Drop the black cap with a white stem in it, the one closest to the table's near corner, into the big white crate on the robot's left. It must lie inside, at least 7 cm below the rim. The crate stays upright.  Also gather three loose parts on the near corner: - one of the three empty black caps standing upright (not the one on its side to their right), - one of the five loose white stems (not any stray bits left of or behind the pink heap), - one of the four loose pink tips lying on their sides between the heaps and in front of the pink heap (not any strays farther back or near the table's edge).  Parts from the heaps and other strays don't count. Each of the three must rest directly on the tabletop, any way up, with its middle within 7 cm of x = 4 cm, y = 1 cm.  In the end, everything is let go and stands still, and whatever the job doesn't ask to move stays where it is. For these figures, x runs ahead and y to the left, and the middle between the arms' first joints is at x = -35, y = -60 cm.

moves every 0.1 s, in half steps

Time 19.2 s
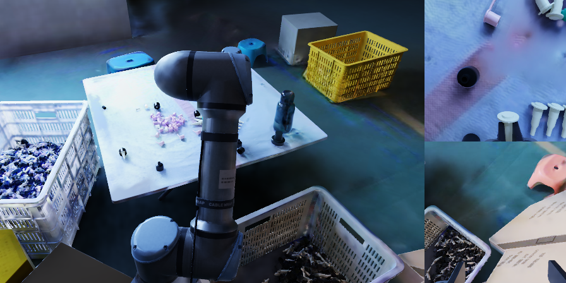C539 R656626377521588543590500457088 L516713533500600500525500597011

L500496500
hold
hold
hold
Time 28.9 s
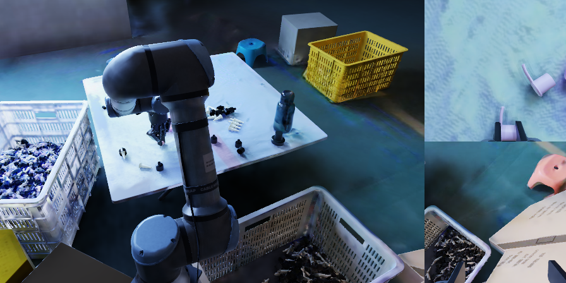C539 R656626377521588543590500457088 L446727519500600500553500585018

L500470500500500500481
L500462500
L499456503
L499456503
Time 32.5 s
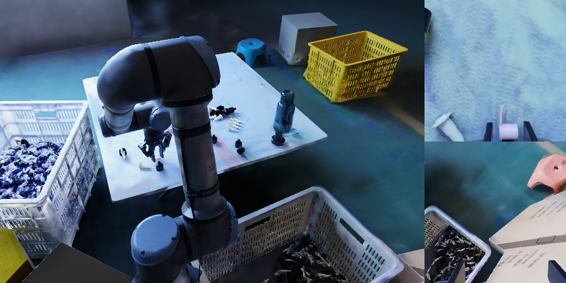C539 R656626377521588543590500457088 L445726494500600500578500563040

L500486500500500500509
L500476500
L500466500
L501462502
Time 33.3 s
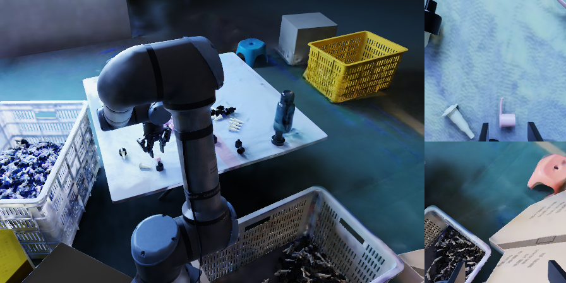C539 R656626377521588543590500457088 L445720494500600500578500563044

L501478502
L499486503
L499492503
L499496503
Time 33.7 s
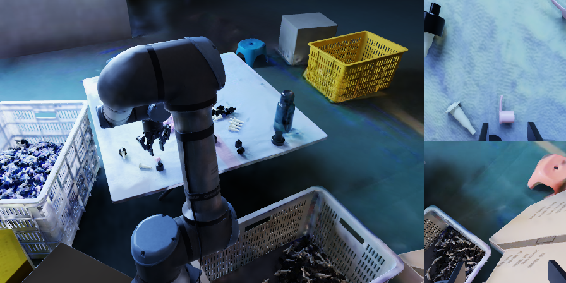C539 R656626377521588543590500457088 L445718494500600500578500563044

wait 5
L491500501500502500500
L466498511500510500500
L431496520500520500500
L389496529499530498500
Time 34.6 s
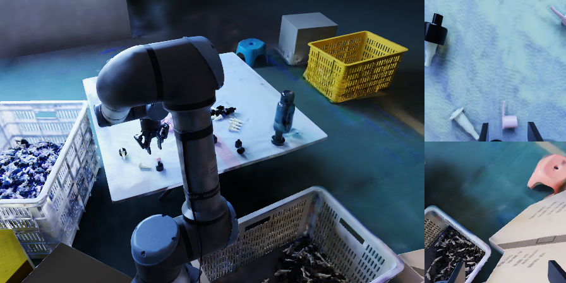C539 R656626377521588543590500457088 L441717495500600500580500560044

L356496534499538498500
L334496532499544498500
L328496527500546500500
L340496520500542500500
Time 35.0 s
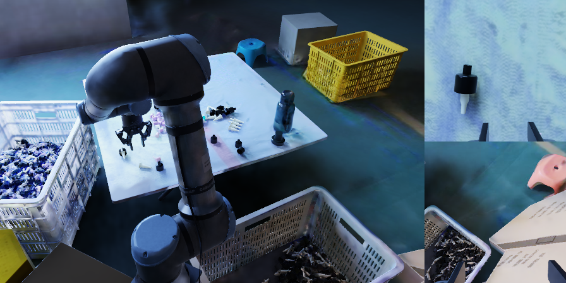C539 R656626377521588543590500457088 L425716499500600500588500548044

L372498514500534500500
L412500506500522500500
L448502501500512500500
L473502499500506500500
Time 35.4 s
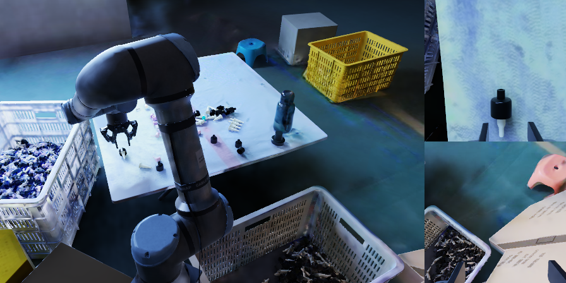C539 R656626377521588543590500457088 L411716501500600500593500536044

L487502499
L493502500
L497502499
hold
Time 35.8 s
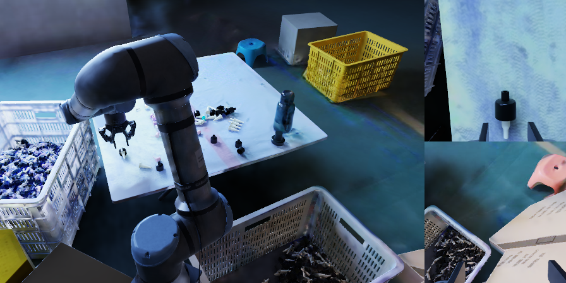C539 R656626377521588543590500457088 L410716501500600500594500535044

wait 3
L499522506
L494562513
L493582519
L494574516
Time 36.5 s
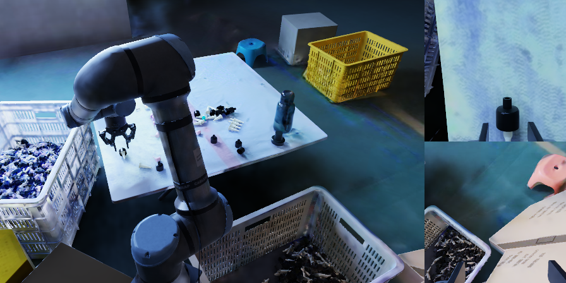C539 R656626377521588543590500457088 L409721502500600500594500535044

L498554511
L499530506
L499516503
L501508502
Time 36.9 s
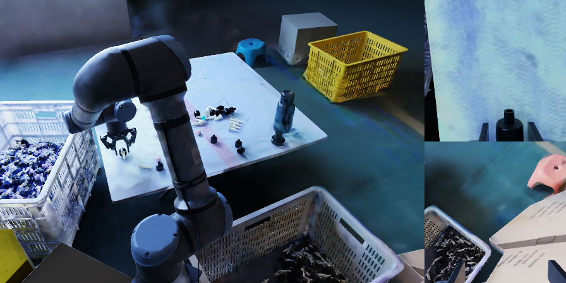C539 R656626377521588543590500457088 L408726503500600500594500535044

hold
hold
hold
hold
hold
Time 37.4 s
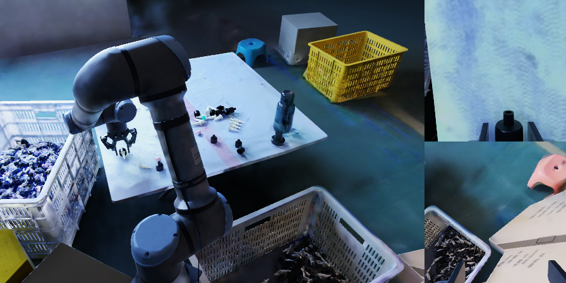C539 R656626377521588543590500457088 L408727503500600500594500535044

L500498500500498500460
L500500500500498500460
L500500500500498500460
hold
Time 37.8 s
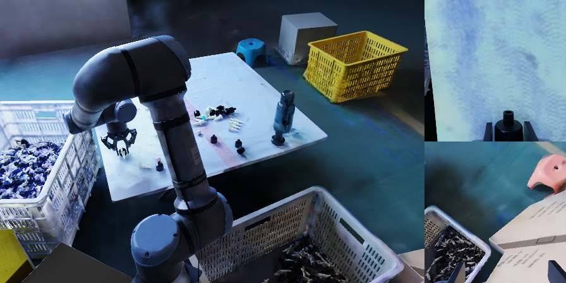C539 R656626377521588543590500457088 L409727503500600500594500535031

L500490500500500500463
L500480500500500500473
L500470500500500500473
L498460501500500500473
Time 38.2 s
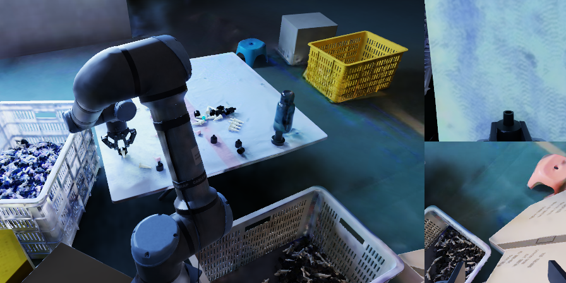C539 R656626377521588543590500457088 L409725503500600500593500535026

L498456501
L498454501
L498452501
L498452501
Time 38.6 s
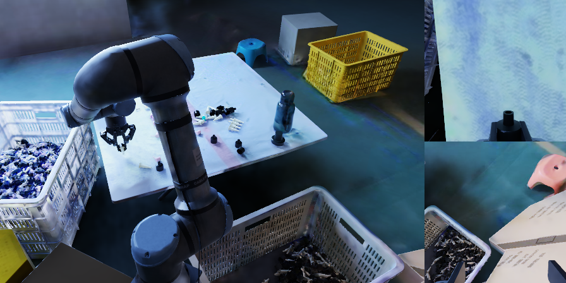C539 R656626377521588543590500457088 L409721503500600500593500536026

L498462501
L498474501
L498484501
L498490501
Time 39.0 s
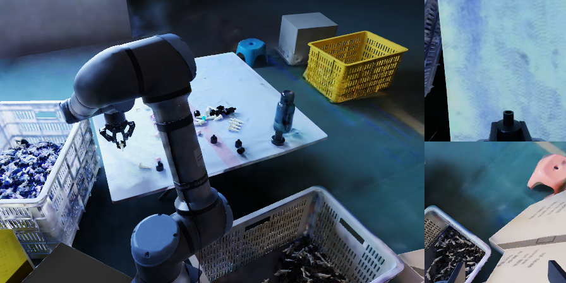C539 R656626377521588543590500457088 L409717503500600500593500536026

L498494501
L498496501
hold
hold
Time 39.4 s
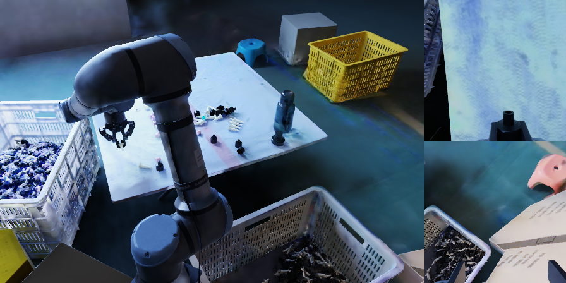C539 R656626377521588543590500457088 L409716503500600500593500536026

hold
L487500506500498500490
L453500520500490500490
L401502540500476500490
L340506557500462500490
L279510569500446500490
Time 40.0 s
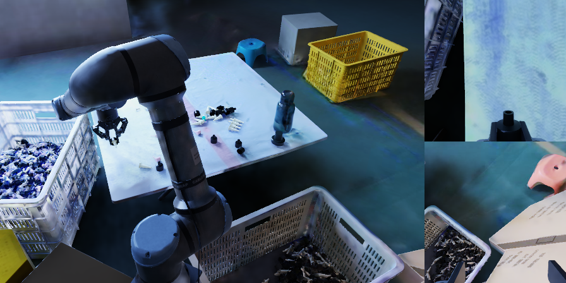C539 R656626377521588543590500457088 L398716507500600500590500543026

L227518570500434500490
L277516551499446498490
L252524539499440498490
L235532521499436498490
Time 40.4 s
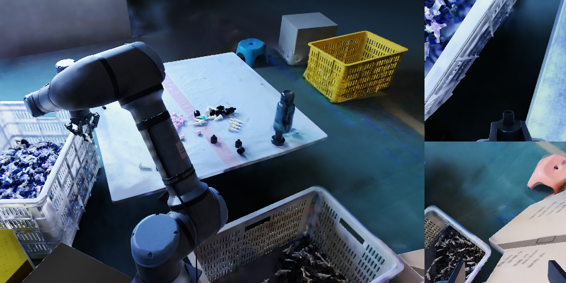C539 R656626377521588543590500457088 L368717515500600500577500564026

L289530512499450498490
L269536496500444500490
L269542482500444500490
L268546470500442500490
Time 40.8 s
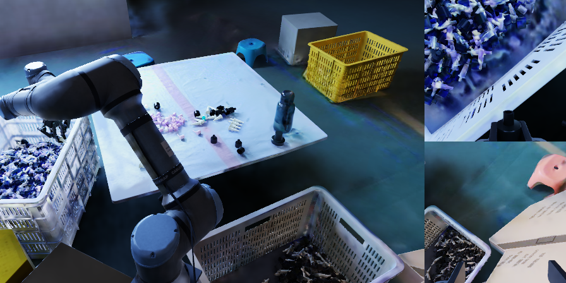C539 R656626377521588543590500457088 L340720516500600500560500580026

L287546462499448498490
L334540464499458498490
L390530473499472498490
L437520482499484498490
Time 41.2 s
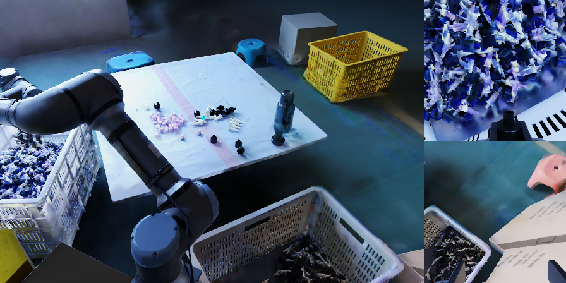C539 R656626377521588543590500457088 L318724512500600500544500590026

L469514490500492500490
L487510494
L496508498
L499508498
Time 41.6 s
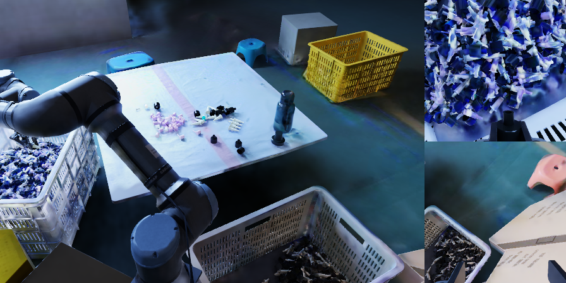C539 R656626377521588543590500457088 L315725511500600500542500591026

L500508500
L502506499
L502504499
hold
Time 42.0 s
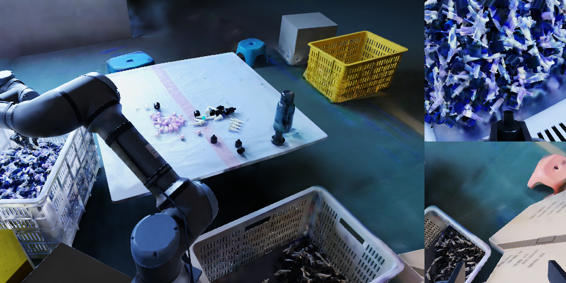C539 R656626377521588543590500457088 L315726511500600500542500591026

hold
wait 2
L497556502
L497660502
L500714500
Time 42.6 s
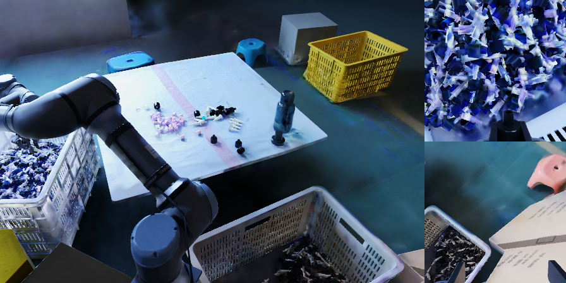C539 R656626377521588543590500457088 L315733511500600500542500591026

L502688499
L503634498
L503578498
L502538499
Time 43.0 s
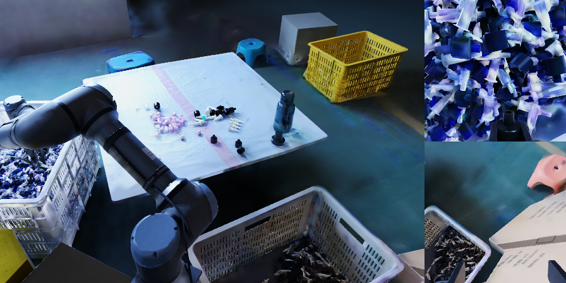C539 R656626377521588543590500457088 L315751511500600500542500591026

L500516500
hold
L498490501
L498484501
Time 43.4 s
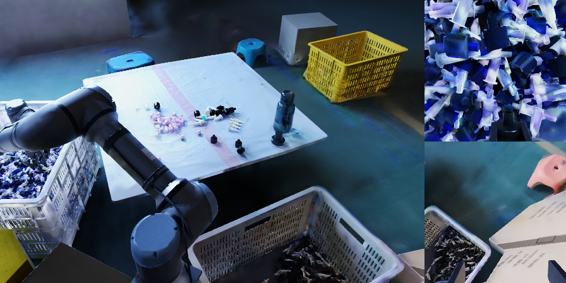C539 R656626377521588543590500457088 L316755511500600500542500591026

L498484501
L498484501
L498486501
L498490501
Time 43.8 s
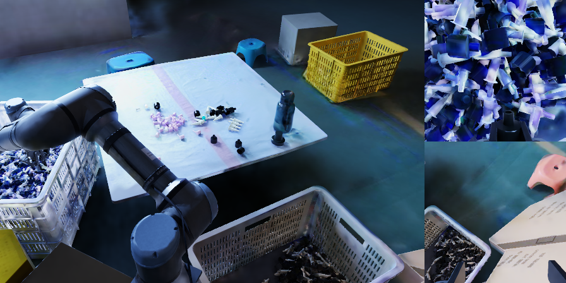C539 R656626377521588543590500457088 L316753511500600500542500591026

L498496501
hold
hold
hold
L502504499
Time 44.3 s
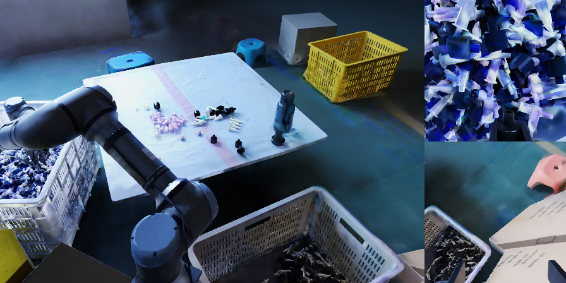C539 R656626377521588543590500457088 L315753511500600500542500591026

L502504499499500498540
L502506499499500498540
L502506499499500498540
L502506499499500498540
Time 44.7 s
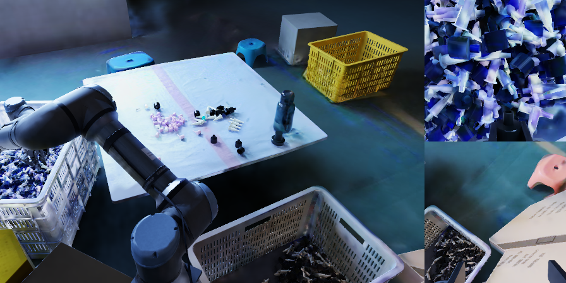C539 R656626377521588543590500457088 L315753511500600500542500591035

L502504499500500500540
L500502500500500500540
L500500500500500500527
L500500500500500500521
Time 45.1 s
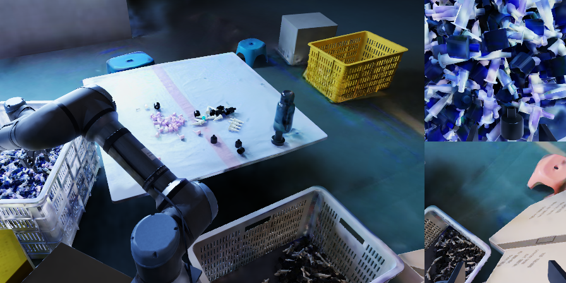C539 R656626377521588543590500457088 L315753511500600500542500591070

L500500500500500500521
L500500500500500500513
L497458473
L493370413
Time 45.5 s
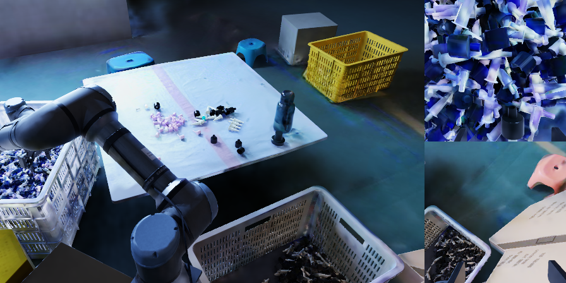C539 R656626377521588543590500457088 L315752510501600500542500591087

L499286351
L501302365
L511312365
L512374407
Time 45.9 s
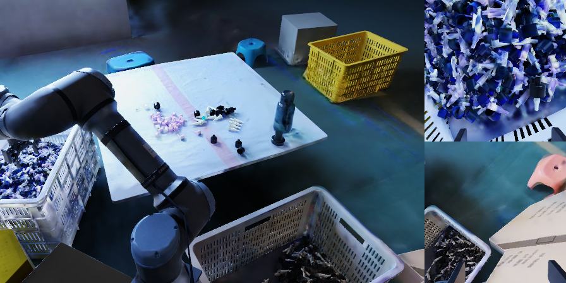C539 R656626377521588543590500457088 L315732496501600500542500591087

L510420440
L507454467
L503476483
L501488494
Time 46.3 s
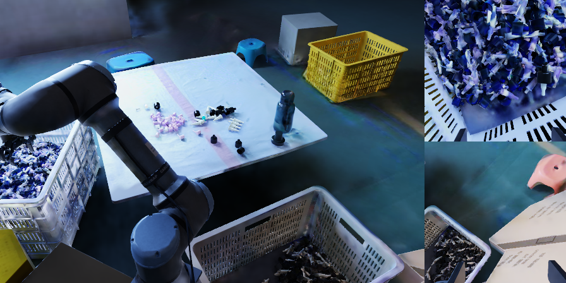C539 R656626377521588543590500457088 L316722488501600500542500591087

hold
L499502506
L497506507
L497506507
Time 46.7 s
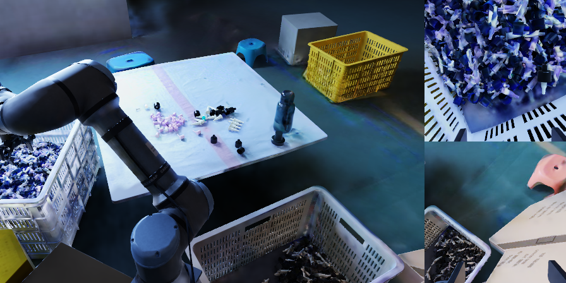C539 R656626377521588543590500457088 L316721488500600500542500591087

L497508507
L501508504
L501506502
hold
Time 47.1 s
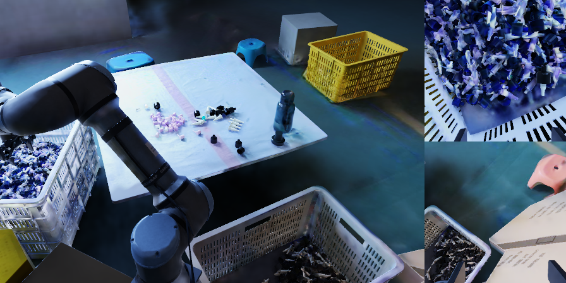C539 R656626377521588543590500457088 L316722488500600500542500591087

hold
hold
hold
hold
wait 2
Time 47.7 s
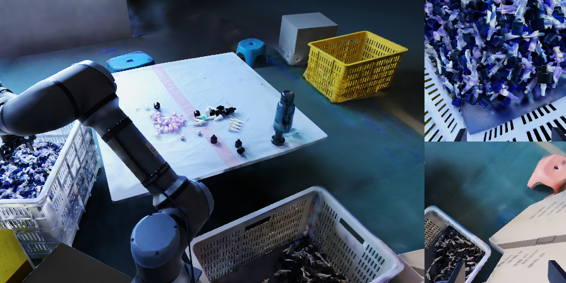C539 R656626377521588543590500457088 L316722488501600500542500591087

hold
L497496499
hold
hold
hold
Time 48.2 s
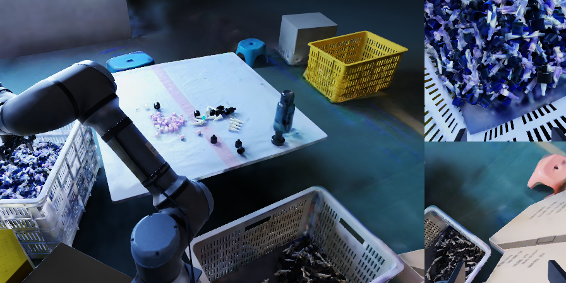C539 R656626377521588543590500457088 L316722488500600500542500591087

hold
hold
